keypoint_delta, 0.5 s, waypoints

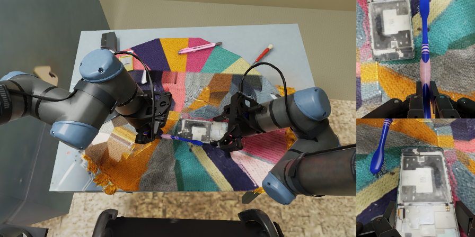R 72 753 325, -68 73 10, 15 0 99, 75. L -93 707 302, 27 96 -7, -23 0 -97, 12. Camera 765, -4 90 44, 100 5 0

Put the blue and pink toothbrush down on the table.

R500500500502500510499500490 L528533458503498496504498471
